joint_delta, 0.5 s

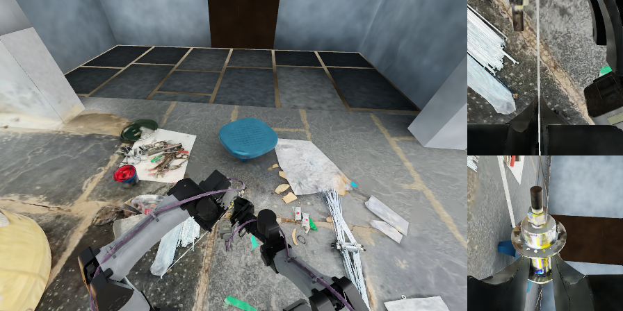R joints 25 76 29 40 -24 -92, 355 -44 220, 65 75 -11, 9 7 99, 23. L joints -41 96 100 -78 -1 -1, 242 42 227, 22 -17 -96, -64 -77 -1, 1. Camera -44 -53 876, 70 2 -71, 3 -100 0

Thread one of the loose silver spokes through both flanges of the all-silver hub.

R500500500500500500477 L497502528499518499499
